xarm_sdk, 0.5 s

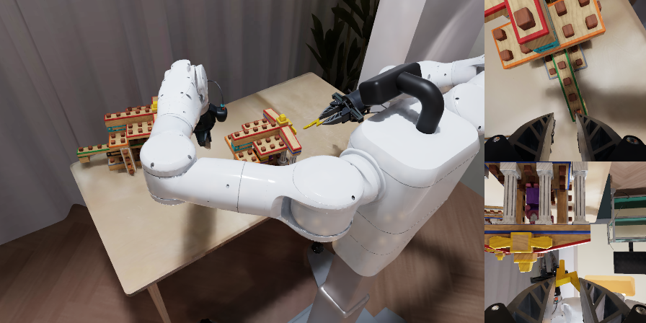R 347 -179 238, 22 93 -29, -97 23 0, 21. L 490 161 213, 4 -20 -98, -85 51 -14, 21. Camera -238 542 957, 57 -40 -71, -58 -82 0
right.set_servo_cartesian([347.3, -178.7, 238.2, 179.4, 73.1, -103.7])
right.set_gripper_position(205)
left.set_servo_cartesian([490.3, 161.3, 212.6, -172.1, -8.6, -122.0])
left.set_gripper_position(206)

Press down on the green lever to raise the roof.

right.set_servo_cartesian([347.4, -178.8, 238.1, 179.4, 73.0, -103.8])
right.set_gripper_position(0)
left.set_servo_cartesian([493.8, 181.8, 161.6, -177.1, -3.0, -120.5])
left.set_gripper_position(200)
